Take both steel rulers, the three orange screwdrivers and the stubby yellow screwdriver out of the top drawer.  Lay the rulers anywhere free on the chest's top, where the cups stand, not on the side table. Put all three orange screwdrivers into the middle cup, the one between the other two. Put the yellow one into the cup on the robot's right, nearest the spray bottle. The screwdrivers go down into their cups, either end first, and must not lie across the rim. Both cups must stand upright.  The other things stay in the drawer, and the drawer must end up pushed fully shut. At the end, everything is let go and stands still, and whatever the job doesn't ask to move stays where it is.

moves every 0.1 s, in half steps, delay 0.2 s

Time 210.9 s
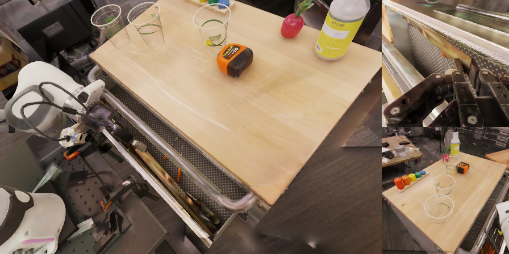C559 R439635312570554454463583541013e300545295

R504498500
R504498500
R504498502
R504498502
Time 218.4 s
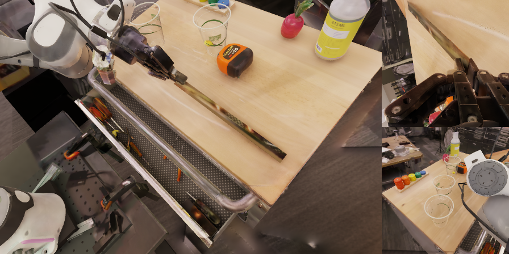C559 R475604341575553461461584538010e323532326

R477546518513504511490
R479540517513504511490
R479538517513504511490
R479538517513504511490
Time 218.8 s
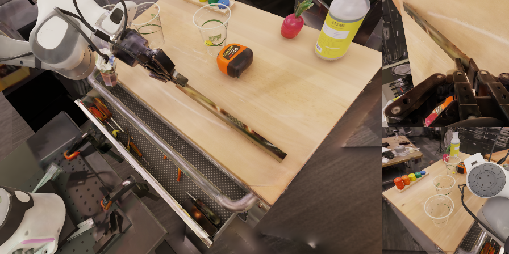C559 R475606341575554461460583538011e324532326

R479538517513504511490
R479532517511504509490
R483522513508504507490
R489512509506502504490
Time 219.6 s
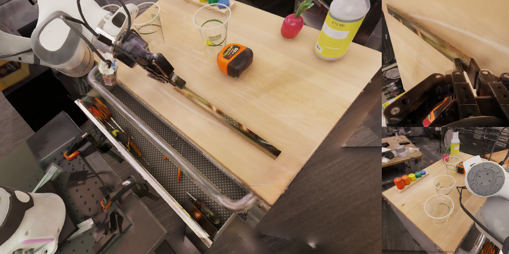C559 R472611344571560464456579544013e325529327

R504498496
R504496496
R504496496
R504496496
R504496496
R504496496
R504496496
R504496496
R504496496
R504496496
R504496496
R502494498
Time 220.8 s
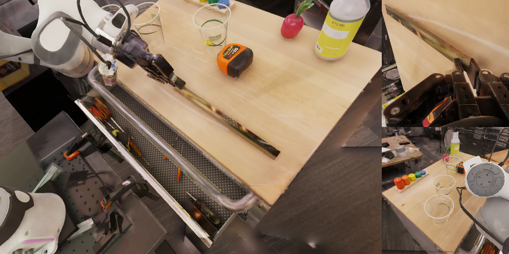C559 R472611344571560463456578544014e325529327

R502494498
R502494498
R500490500498500500514
R500484500498500500508
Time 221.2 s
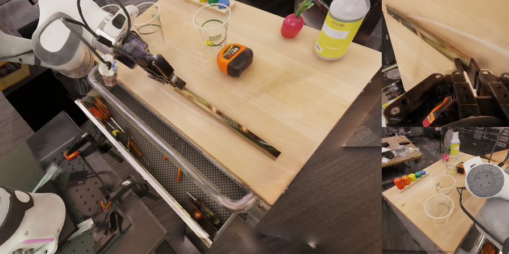C559 R472611343571560463457579544014e325529327

R489484511498500500508
R477482521498500500507
R473466516501504510514
R475450510505508518514
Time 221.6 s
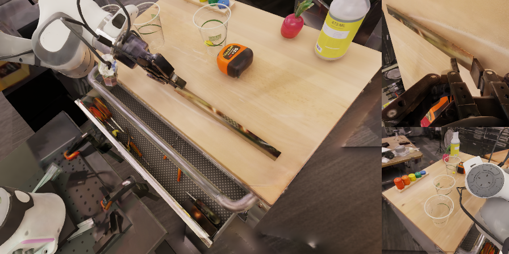C559 R472611343571560463457579544022e325529327

R480440495508510526529
R479440487508512534522
R473456480509510544517e541384483
R466470476509510552508
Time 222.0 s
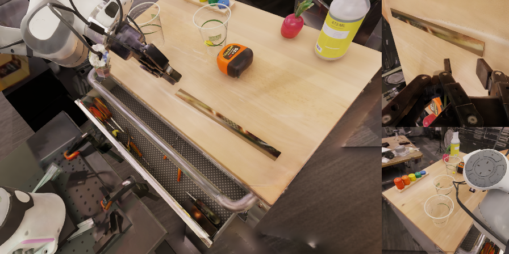C559 R470605344568563462457576548043e324526325

R460484476508508558500
R460494476508508562500
R461502478508508566500
R463504480510508565500
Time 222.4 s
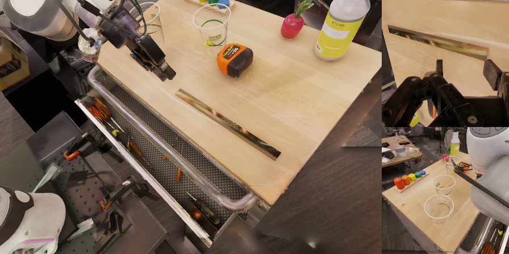C559 R466599340552575460448565555055e328514323

R465504484510508565500
R465500486512508565500
R463498486512506565500
R463496486512506565500
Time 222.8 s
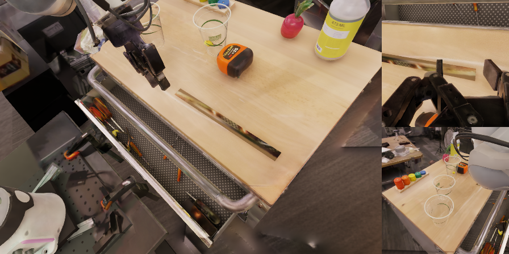C559 R461601335527587460437548561055e338502323

R465494488512506561495e613426485
R471492490512504555495e605440485
R478490493511502547500
R484492501508498534500
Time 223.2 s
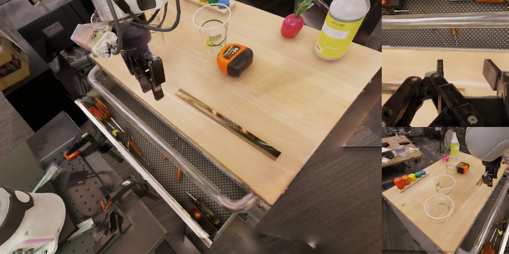C559 R456602332500593463431527567052e351493322

R486492501506498530500
R484492499506498530500
R484492495504498532500
R485490491506500532500
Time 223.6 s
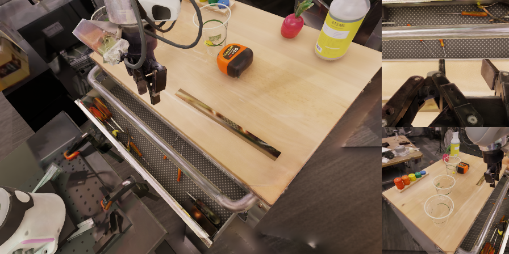C559 R453603330483593467430512570050e360489322

R492488495506498526500
R498484498505496518500
R498484504505494512500
R498484504503494510500
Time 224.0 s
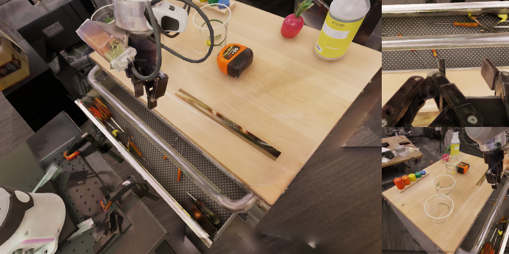C559 R451604329473591468431505572050e365488322

R498486504503492508500
R500486502501494508500
R502488502502494506500
R502490500502498506500
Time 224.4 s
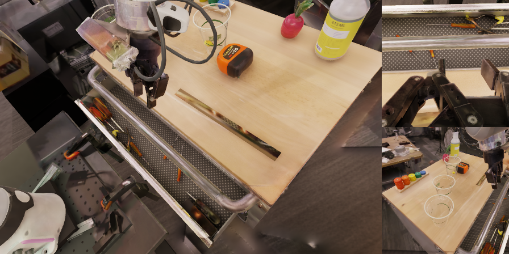C559 R450603329471591469430503572050e367487321

R502494500
hold
hold
hold
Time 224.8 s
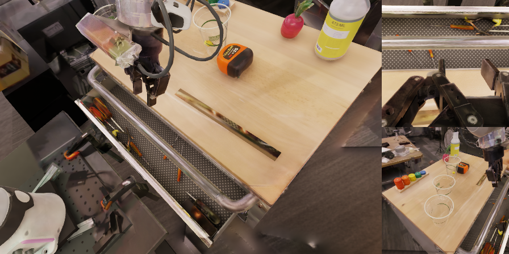C559 R451601329469590469429500571050e369485320

hold
hold
hold
hold
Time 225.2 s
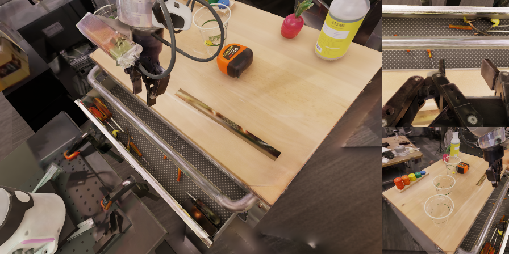C559 R451601330469590470429499571050e370485320

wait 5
R496506494e488506507
R481518489502500500500e479514513
R463536480504500504500e461528523
R442556468510502505500e440544534
R431570454516502505500e419564543
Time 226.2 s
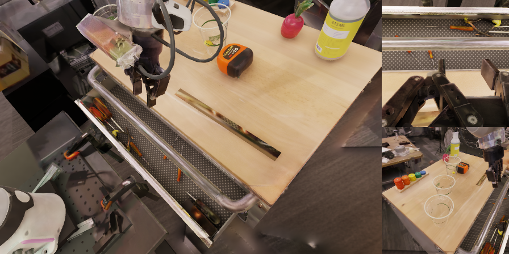C559 R450602329469590469429500571050e368486321

R432576438520504499500e399582549
R443574427525502490500e383600550
R463564420529502478500e371614544
R487548417532498468500e364626535
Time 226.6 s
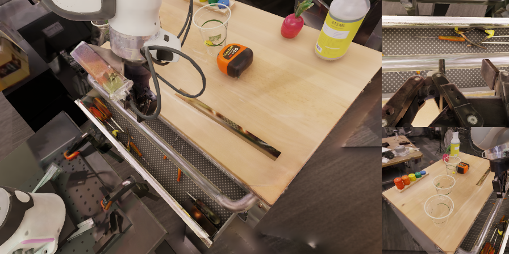C559 R440612324463590478431490572050e361492325

R513528417535496456500e363634523
R535506422535492448500e366638511
R551484427534490440500e376636498
R558466436532486438500e387628489
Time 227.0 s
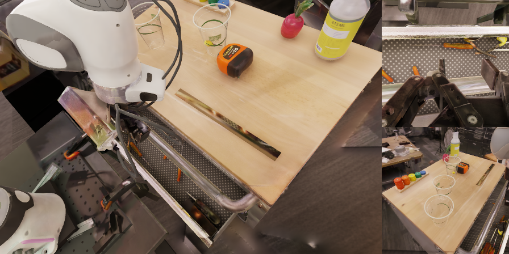C559 R436620315474596494431486571050e346506330

R557454444528486442500e403616482
R549452455523486450500e421596481
R534460468516490463500e443572484
R521472479510494475500e463548486
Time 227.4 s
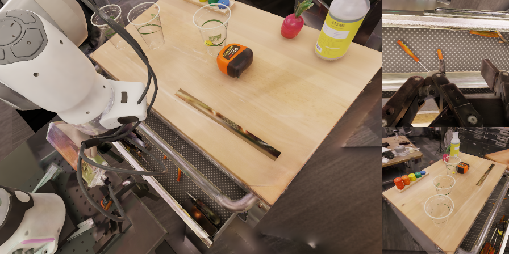C559 R445616306502599510424495565050e332522330

R509484487507496486500
R503490492505498492500
R502492494506500494500
R500494494506500496500
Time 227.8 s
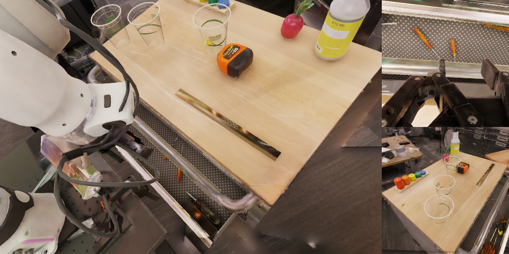C559 R447613304510599512422500563050e327528329

R500494496506500496500
R498496494506500496500
R498496496
hold
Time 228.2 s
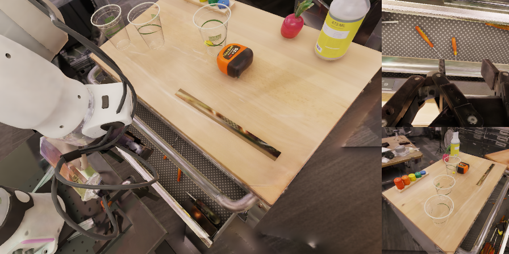C559 R448613304512598514422501563050e327529328

hold
hold
hold
hold
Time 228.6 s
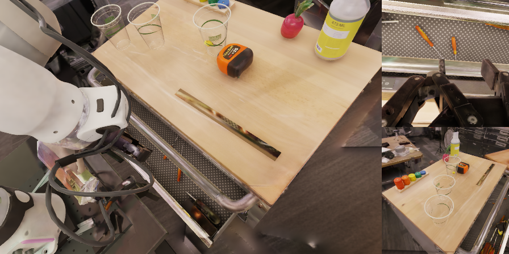C559 R447612304513598515422501563050e326529327

hold
R500532504504502498487
R498562506508506493487
R496572502506506494490
R494586496505508492489
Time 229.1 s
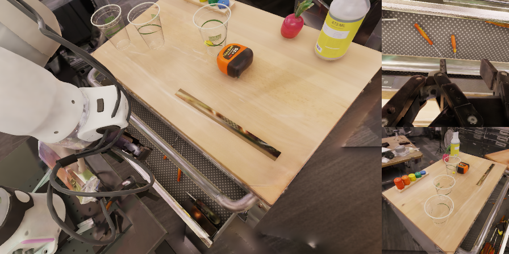C559 R448614305514597517423500563042e325529327

R496592500507508492490
R494574500508506493493e527456508
R496564502508504493500e535450514
R502554506511504491500
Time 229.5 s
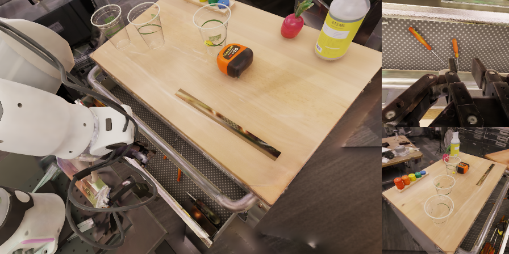C559 R448624306520596521424501566027e325533328

R507554512515502489500
R509556513515502489500
R511554515515502489500e560460532
R511550517513504491500e560460532
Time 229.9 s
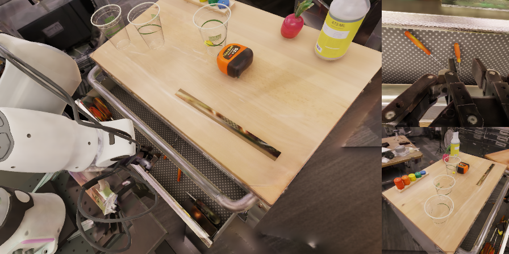C559 R449631307525593527425501566027e327532329

R511544519512504493500
R505534516508504495500
R505530516506504498500
R503528516504502498500e545456517
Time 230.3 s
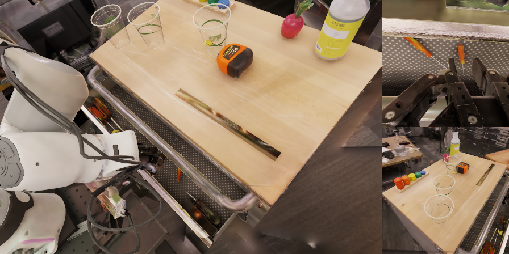C559 R451636308531589534425501566027e332531333

R503530516504502496500e549454517
R503532518506504496500
R503532518506504498500
R499526514504504500500
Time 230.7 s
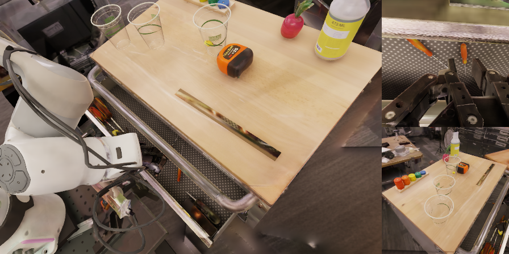C559 R453638309534587537424501565027e335531335

R497522510e541458511
R495518508e535458508
R493516508
R493516510
